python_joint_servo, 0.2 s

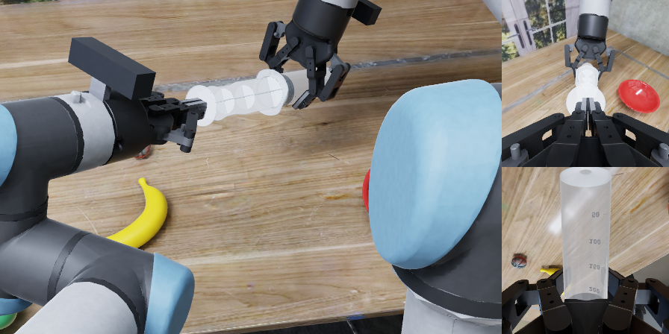R joints -184 -62 79 -85 -69 42, 591 -73 175, -33 38 -87, -77 -64 1, 41. L joints -207 -99 134 -179 -109 6, 473 67 304, 53 -64 -56, -71 -69 11, 1. Camera 9 54 878, 55 -7 -84, -12 -99 0
right.servo_j([-3.213, -1.090, 1.383, -1.476, -1.210, 0.729])
right.gripper.move(0.041)
left.servo_j([-3.609, -1.722, 2.331, -3.122, -1.906, 0.099])
left.gripper.move(0.001)

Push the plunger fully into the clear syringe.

right.gripper.move(0.001)
left.servo_j([-3.645, -1.625, 2.304, -3.205, -1.878, 0.079])
left.gripper.move(0.000)
